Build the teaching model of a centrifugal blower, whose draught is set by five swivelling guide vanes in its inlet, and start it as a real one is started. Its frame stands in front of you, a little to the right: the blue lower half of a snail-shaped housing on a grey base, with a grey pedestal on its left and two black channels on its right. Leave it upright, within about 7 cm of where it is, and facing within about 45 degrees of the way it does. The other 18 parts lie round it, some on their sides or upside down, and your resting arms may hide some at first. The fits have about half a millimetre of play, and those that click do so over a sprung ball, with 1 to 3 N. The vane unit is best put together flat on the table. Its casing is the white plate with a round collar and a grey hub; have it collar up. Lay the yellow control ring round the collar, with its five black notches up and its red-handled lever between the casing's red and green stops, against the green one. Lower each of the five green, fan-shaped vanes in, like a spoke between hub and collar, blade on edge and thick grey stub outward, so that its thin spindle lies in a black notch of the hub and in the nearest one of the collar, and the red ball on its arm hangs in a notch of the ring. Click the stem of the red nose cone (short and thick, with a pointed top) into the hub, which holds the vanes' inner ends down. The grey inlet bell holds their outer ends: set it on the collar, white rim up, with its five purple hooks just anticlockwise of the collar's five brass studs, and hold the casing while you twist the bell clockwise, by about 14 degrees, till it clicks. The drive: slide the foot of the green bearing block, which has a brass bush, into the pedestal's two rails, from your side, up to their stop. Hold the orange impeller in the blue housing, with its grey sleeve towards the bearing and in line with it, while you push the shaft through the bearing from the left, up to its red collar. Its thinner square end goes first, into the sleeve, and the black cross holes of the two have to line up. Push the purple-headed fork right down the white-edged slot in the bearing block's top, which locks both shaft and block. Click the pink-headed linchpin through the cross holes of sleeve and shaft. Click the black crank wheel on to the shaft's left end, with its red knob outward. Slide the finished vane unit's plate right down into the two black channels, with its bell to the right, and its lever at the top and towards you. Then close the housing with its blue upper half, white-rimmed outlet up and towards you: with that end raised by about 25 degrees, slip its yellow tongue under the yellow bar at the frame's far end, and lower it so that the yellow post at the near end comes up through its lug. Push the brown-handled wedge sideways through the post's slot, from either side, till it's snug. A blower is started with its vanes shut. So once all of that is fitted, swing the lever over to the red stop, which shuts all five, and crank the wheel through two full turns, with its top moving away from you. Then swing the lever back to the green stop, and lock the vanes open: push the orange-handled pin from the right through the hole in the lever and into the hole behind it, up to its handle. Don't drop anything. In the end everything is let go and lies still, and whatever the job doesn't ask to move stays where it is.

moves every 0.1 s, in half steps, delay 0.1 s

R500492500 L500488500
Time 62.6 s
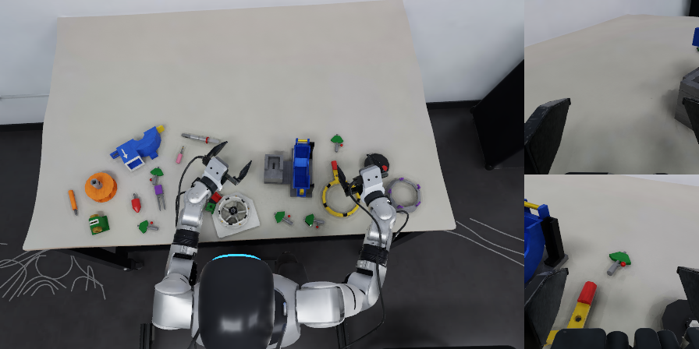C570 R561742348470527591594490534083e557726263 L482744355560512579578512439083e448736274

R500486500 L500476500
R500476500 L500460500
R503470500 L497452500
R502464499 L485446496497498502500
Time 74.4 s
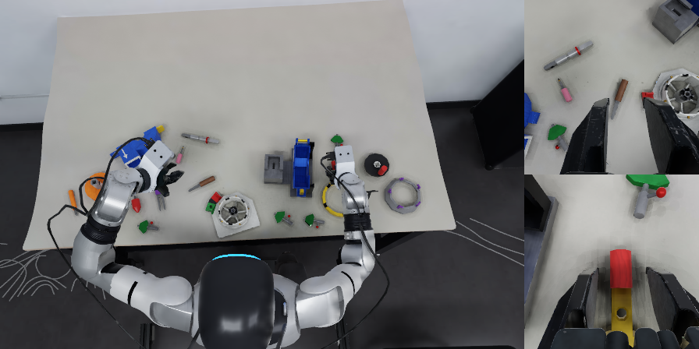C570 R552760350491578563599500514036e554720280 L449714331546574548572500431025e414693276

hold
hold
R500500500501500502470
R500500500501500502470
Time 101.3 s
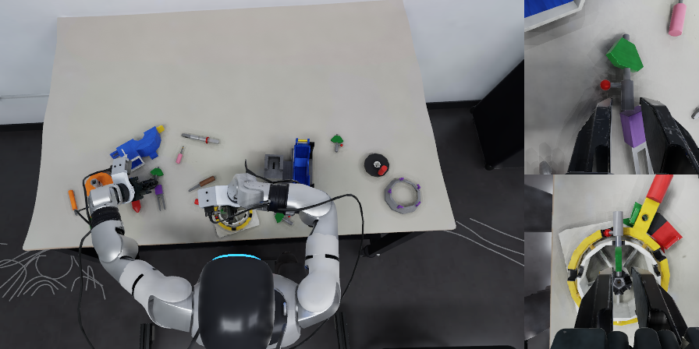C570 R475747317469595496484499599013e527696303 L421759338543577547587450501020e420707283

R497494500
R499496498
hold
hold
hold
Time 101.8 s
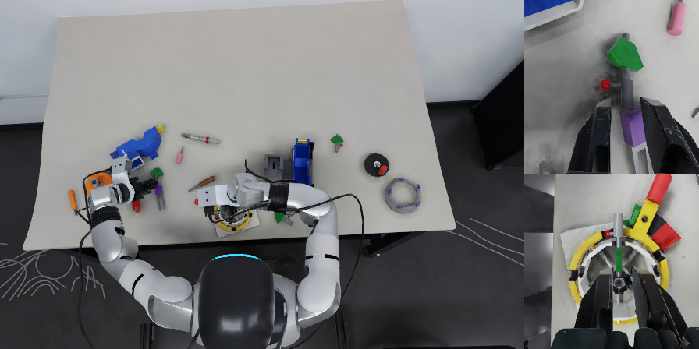C570 R474747317468595495484500599013e527696303 L421759338543577547587450501020e420707283

hold
L498500501500500500480
L500500500500500500480
L500500500500500500491
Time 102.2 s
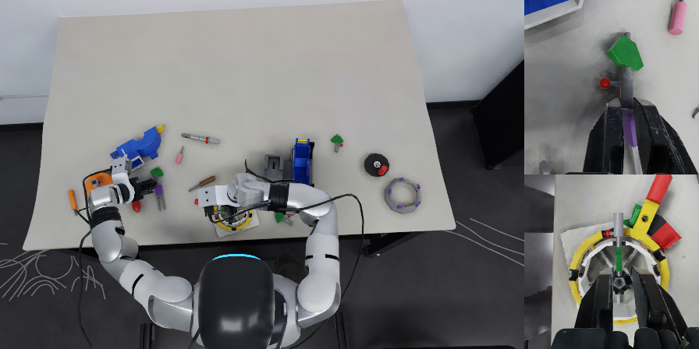C570 R474746317468595495484500599013e527696303 L421759338544577547587450501008e420707283

L500500503501500502492
L498500501500500500492
hold
hold
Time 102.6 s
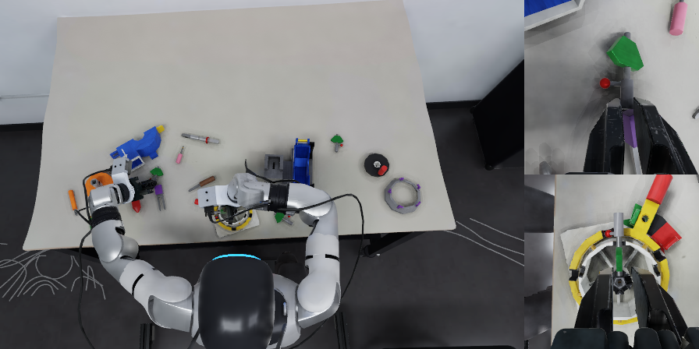C570 R474746317468595495484500599013e527696303 L421759338543577547587450502008e420707283

hold
hold
R518486504499506508505 L503488500
R536470506496512518505 L503476500
R552450504493520532500 L512460499505500496492
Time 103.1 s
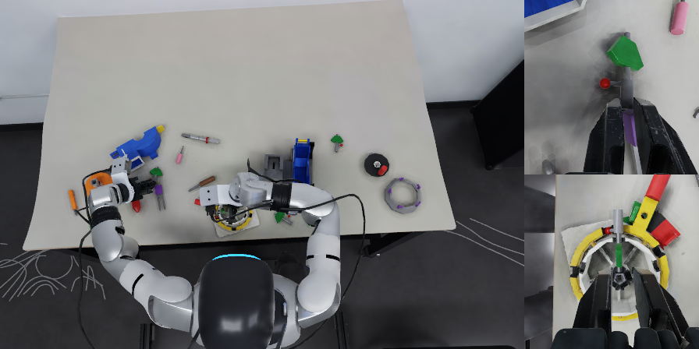C570 R480743318462593496491501600017e535696301 L421758337543578546587451501008e419706281

R557440503494526539500 L516450501507498493492
R557426503495532551500 L543436498519500482492
R555420505494536556500 L568432498527502473492
R546412509495536561500 L594418496540504463492
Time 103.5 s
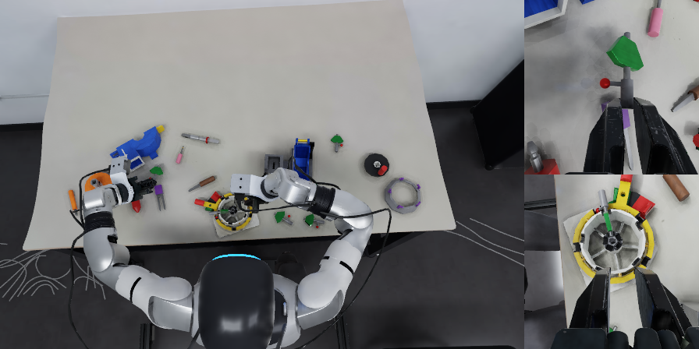C570 R492733319438579503513506599018e553698293 L428752334549571551583444499008e415707273

R537412507493536562500 L609408500548504460492
R529412509496536562500 L611396504554502459492
R528414512496540562500 L609388507556502457492
R518420512496540562500 L604394501553502457492e522564455
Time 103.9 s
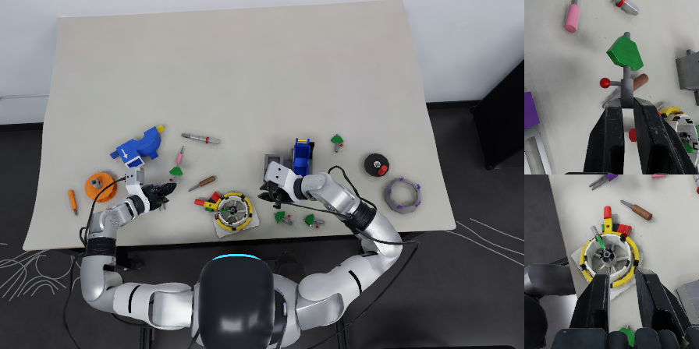C570 R499722321420557516531517593018e563701282 L444743332562547563570430484008e414713262

R516420515497542564500 L602398498553500457492e535574463
R511424515496542562500 L595406491551498461492
R507428513495542561500 L586412489550498466492
R492434513496540560500e488560467 L591416486549500465492
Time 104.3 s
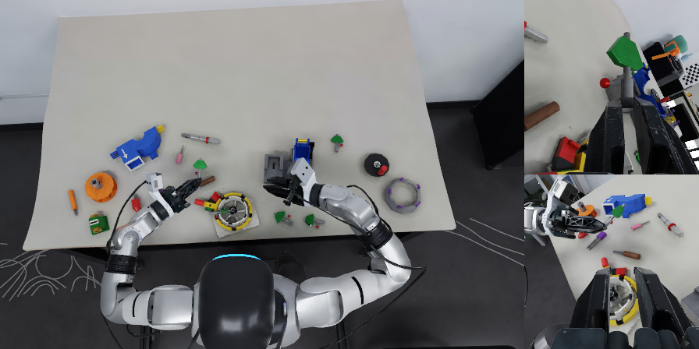C570 R501712323412528538546535582018e566708272 L463729331569511571550422463008e421725256

R484442512495540558500e474572474 L595422481546500464492
R478460514494532544500 L588434478541502468492
R473476514495524531500 L578440478536502471492
R472492516495514516500 L566454482530502476492
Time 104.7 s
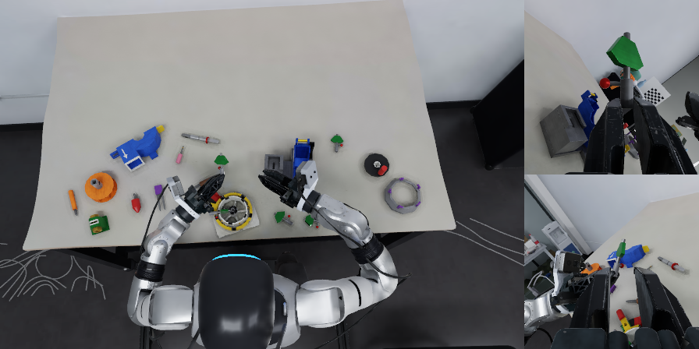C570 R498703326417503555549550571018e563717270 L478717329568479570534424444008e431734255

R471502514496506508500 L560458481526502478492
R478508511 L545468484521502485492
R485512511 L535476487515502489492
R492512506 L520486490508502494492
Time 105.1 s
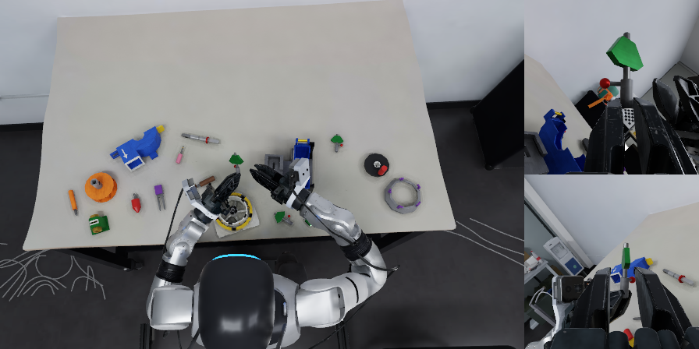C570 R493702328418501557549552570018e559720272 L486711328565463566526429435008e439738256

R494510502 L511492492505502496492
R497508500 L507496493
R499506498 L505496494
R499506498 L504494492
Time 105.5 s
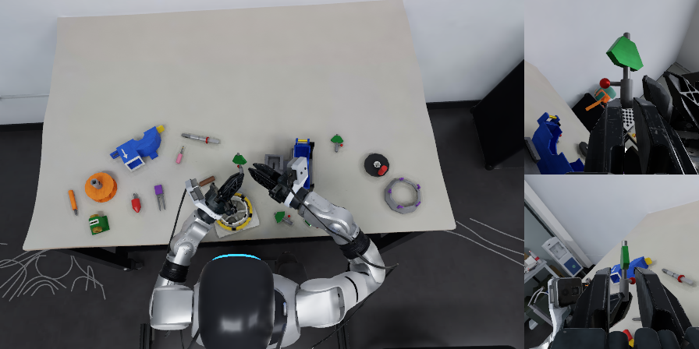C570 R493702329418501557550552570018e559720273 L487711327565462566526430434008e440738256

R499506498 L503494493
R499506498 L503494493
R499506498 L502496496
R499504498
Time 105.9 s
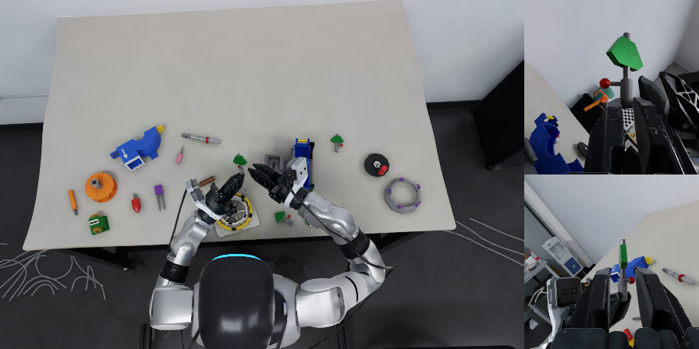C570 R493703329418502557550553569018e559720273 L488711327565461565525430433008e440738256

hold
hold
hold
R490500507
R482500513
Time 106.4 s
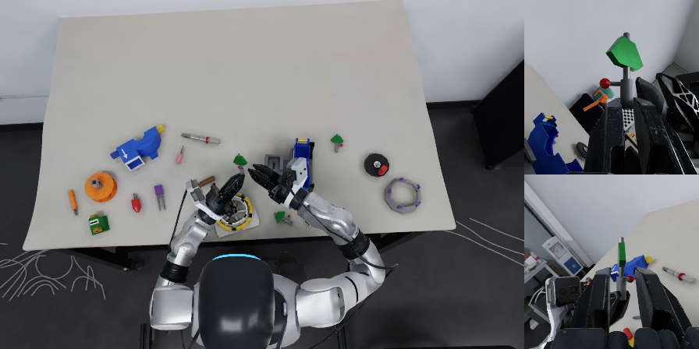C570 R492703329418501557549553569018e558721274 L488711327565461565525430433008e440738256

R480500517500500503500
R489502513
R491500511
R490498510
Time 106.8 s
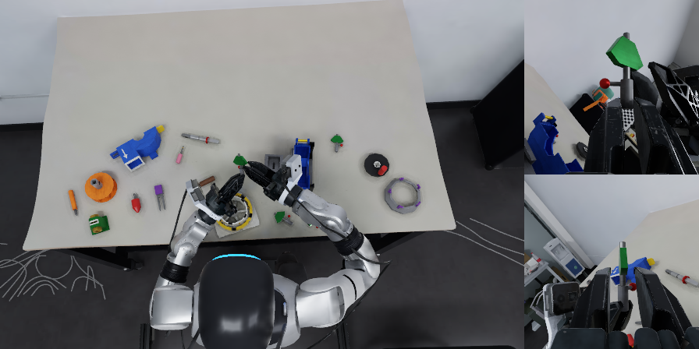C570 R490703331418501557549554569018e556721276 L488711327565461565525430433008e440739256

R487498512
R487500512
R487500512
R491500509
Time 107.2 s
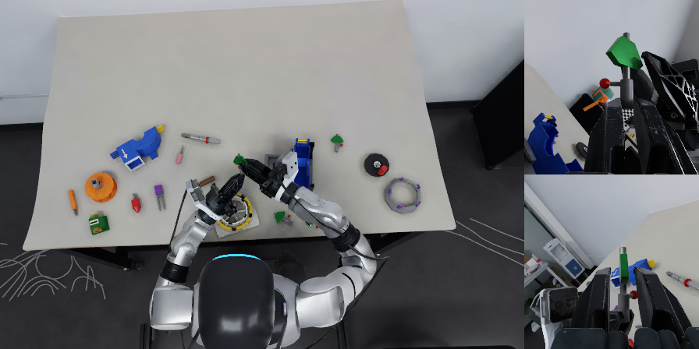C570 R487703332418501557549554569018e554721278 L488711327565461565525430433008e440739256

R496498505
R500498503
R498496501
R498496501
R498496501
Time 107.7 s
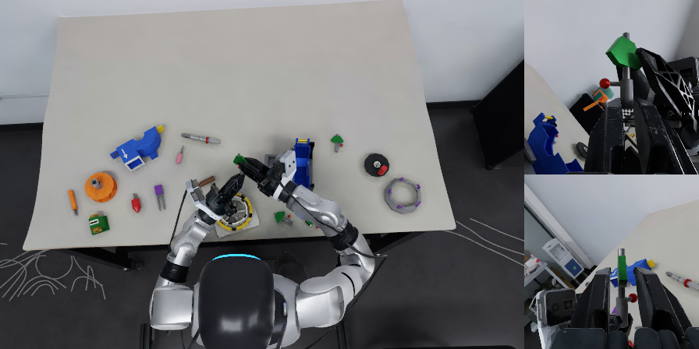C570 R487704333418501557549554569018e554721278 L488711327565461565525430433008e440739256

hold
hold
hold
R500498500501500502482
